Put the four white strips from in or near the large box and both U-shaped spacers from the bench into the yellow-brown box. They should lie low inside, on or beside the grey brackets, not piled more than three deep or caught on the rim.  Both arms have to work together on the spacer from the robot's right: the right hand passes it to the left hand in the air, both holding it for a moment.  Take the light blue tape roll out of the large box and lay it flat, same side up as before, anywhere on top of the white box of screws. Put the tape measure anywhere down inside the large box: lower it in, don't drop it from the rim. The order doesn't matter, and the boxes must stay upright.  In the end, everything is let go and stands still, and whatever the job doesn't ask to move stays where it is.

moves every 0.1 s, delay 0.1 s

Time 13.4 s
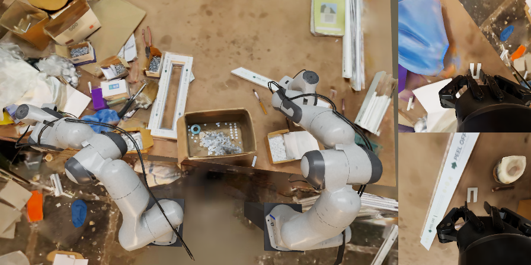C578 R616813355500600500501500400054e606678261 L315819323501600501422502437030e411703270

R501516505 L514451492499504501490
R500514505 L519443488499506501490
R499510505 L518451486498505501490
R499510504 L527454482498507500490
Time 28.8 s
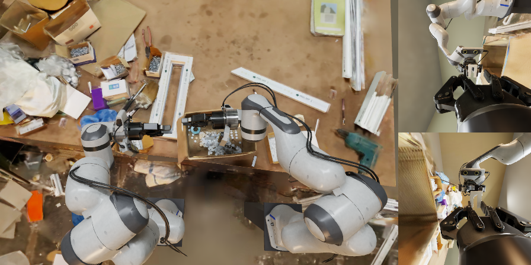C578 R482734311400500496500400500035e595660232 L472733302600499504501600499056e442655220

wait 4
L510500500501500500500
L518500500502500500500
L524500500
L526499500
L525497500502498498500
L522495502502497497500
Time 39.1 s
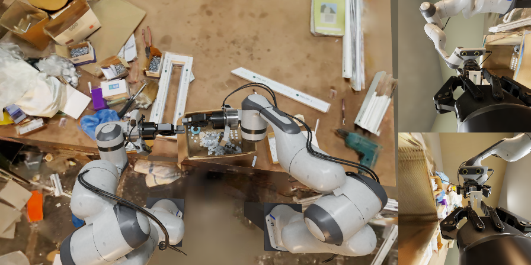C578 R482734311400500496500400500035e595660232 L486733302600499504501600503057e442654215

L500499499500499500460
L500499499500500500460
L499499499499500499460
L499500500499500500465
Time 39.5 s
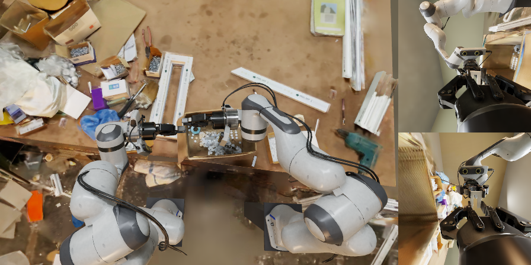C578 R482734311400500496500400500035e595660232 L486733302600499504501600503034e442654214

L499500499499500499466
L499500499499500499466
hold
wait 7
R500499500500500500523
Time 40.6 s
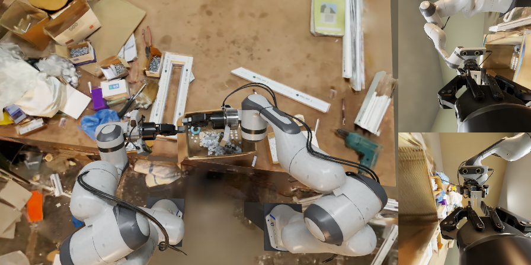C578 R482734311400500496500400500035e595660232 L486733302600499505501600503034e442654214

R500499500500500500523
R500499500500500500523
R501499500500500500517
R501499500500500500508 L499499502
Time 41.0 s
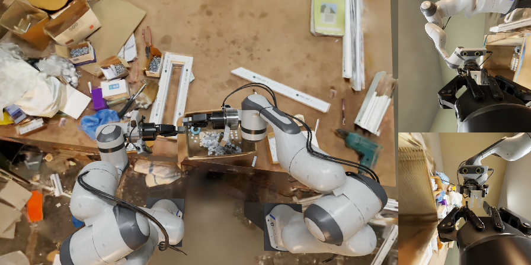C578 R482734311400500496500400500058e595660232 L486733302600498504502600502034e442654214

L499499502
L499500502
L499500502
L499500502
L499500502
L499500502
L499500502
R514499502 L485500502
R527499504 L472501502
R541500505 L459505501500501508490
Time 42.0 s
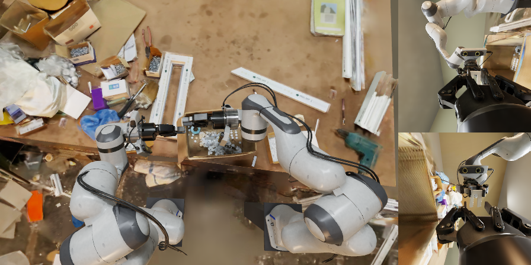C578 R483733312400499497501400500058e596660232 L484732302600497506503600502034e442654214

R550502503500499498500 L452510499500502515490
R554503501500499492500 L450513497499503521490
R554502498499498488500 L450514498497502524490
R553500496498498485500 L451517499497501527490
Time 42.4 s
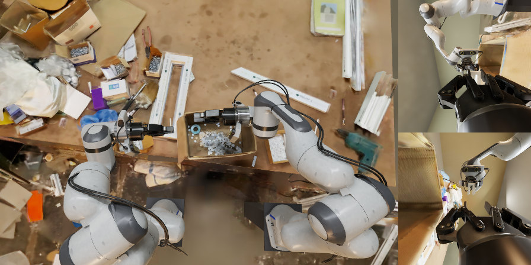C578 R497734316400503497497400499058e599659230 L469736302599510505490599501034e441654214

R552499495497499483500 L453519498497501528490
R552500496497499482505 L454521498497501528490
R552503497497500482505 L455523498497500528490
R552505499497501481506 L457526498497500528490
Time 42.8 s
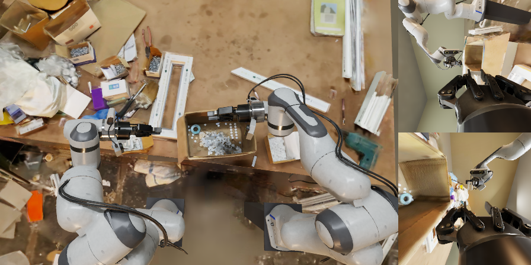C578 R511733317402517495483401500063e603656223 L456742302594534504466594497034e441654211

R552507501497502481500 L458529498498500528490
R552508501497502481500 L460531499498500528490
R552508502498502481500 L461532499498500528490
R552508502498502481500 L463534499498500528490
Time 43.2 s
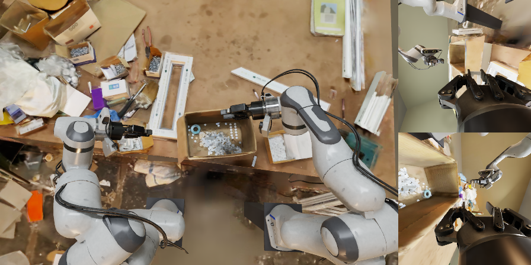C578 R526734318405532496468405501065e605655217 L444751301582557504444582494034e441654209

R552507503498502481500 L464535499498500527490
R552507504498502481507 L466536498498499527490
R552506506498502481507 L467537497499499527490
R551506508498502482507 L467539496499499527490
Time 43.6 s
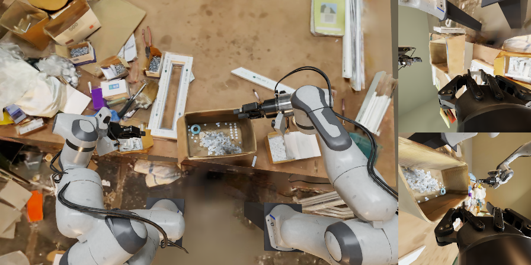C578 R541735319412547496453412502072e607654213 L433762302566575502425566491034e442654209

R551505509498502482500 L468538496499499527490
R551505509498502482500 L469538496500500527490
R552505508498502482500 L469537497500500527490
R552505508498502482500 L471539497500500527490
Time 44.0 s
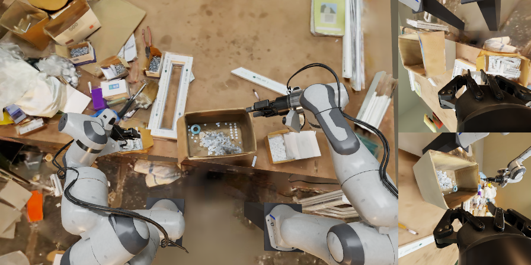C578 R555737321421561497439421503074e608653211 L423774301545589501412545488034e443654210

R552505508498502482500 L472540498500499527490
R552505507498502482506 L476541499500500526490
R552504507498502482506 L479541500500500525490
R552504507498502482507 L484538501500501522490
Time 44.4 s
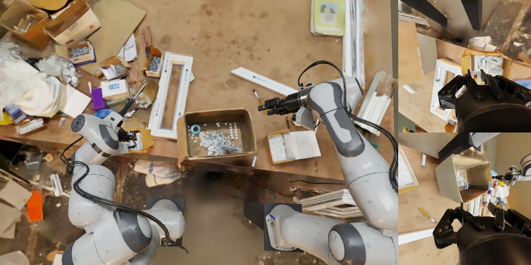C578 R570739323432573498427432505080e609653211 L416786300523597500404522485034e444654213

R552504507498502483500 L487535501500501520490
R552504508498502483500 L490533502501501517490
R553505508498502483500 L491533503501501514490
R553505508498502483500 L494534505501502510490
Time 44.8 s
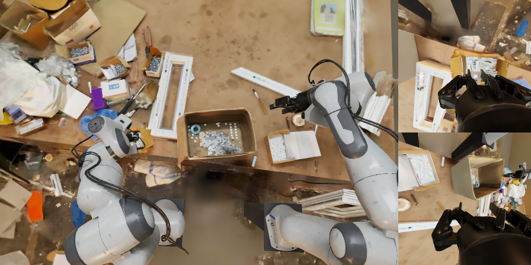C578 R584740325444583498417444506082e609653211 L413796300507600499402507484034e445654220

R553506509498503482500 L496535505501502507490
R553506510498503482505 L497527506502502505490
R553507512499503482505 L499519507502502503490
R553507514499503483500 L501509507503502502514
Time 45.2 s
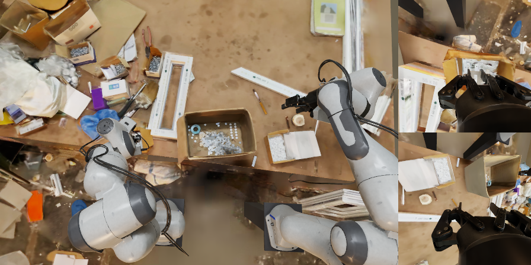C578 R599741325458591499410458508088e610653211 L411805300502600497401501483034e445656228

R554508515499503483500 L502502508503503501512
R555509516499503482500 L502501507503503501512
R555509516500503482500 L502501507503503501506
R554508516500502482500 L502500507503503501500
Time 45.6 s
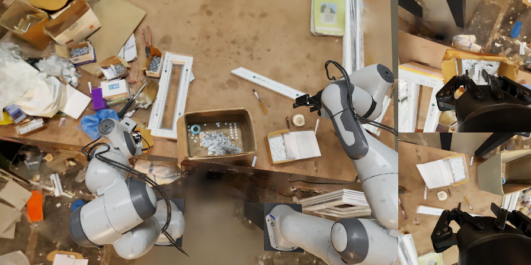C578 R614743327473596499404473510087e611654212 L411806300502600498402501482046e445656230

R551507515500502483500 L503500507503503501500
R540505514500502487500 L503500507503504501500
R535505513500502489500 L503500507503504501500
R532504513500502490500 L503500507503504501500
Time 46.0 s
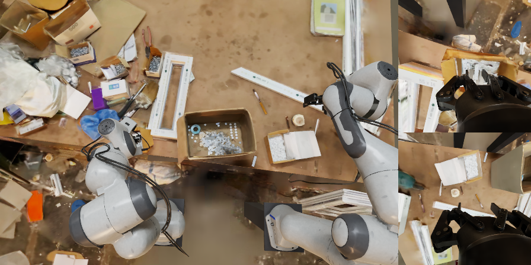C578 R625744329485599499402485511087e611654214 L411806300502600498402501482045e445656230

R530504512500502490500 L503500507503504501500
R528504512500502490500 L503500507503504501500
R521503511501501492500 L503500505502503501500
R519503510501501493500 L502500502
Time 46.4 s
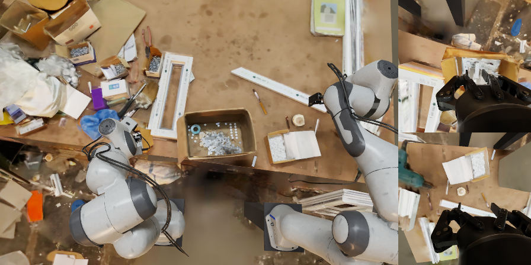C578 R631745330492600499401492512087e612654215 L411806301501600499401501485045e446656230

R517502510501501494500
R518502509500501494500
R518503509500501494500
R518503510500502494500
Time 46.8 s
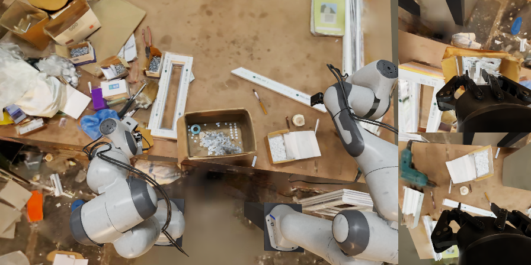C578 R634745330495600500401495512087e612654216 L411806302501600500401501485045e446656231

R518503510500502494500
R515502510500501495500
R512502509501501496500
R510501509501501496500
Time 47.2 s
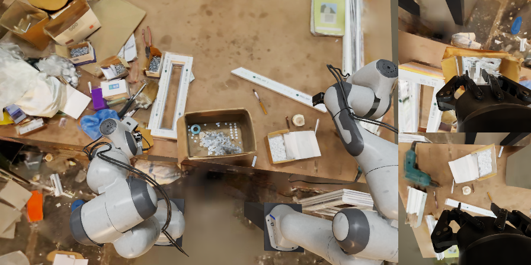C578 R636746331497600499401497512087e612654216 L411806302500600500401500486045e446656231

R509501508501501497500
R508501507500501497500
R508501507500500497500
R508501507500500497500
R508501507500500497500
R508501507500500497500
R508501507500500497500
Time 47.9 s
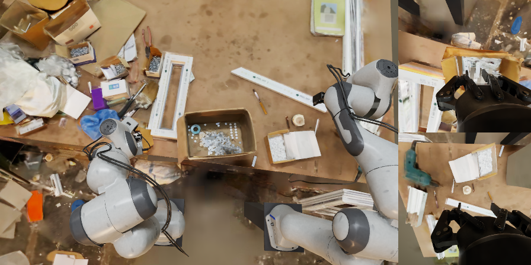C578 R637746331498600500401498512087e612654217 L411806302500600500401500486045e446656230

R507502507
R504502506
R502501504
R501500502
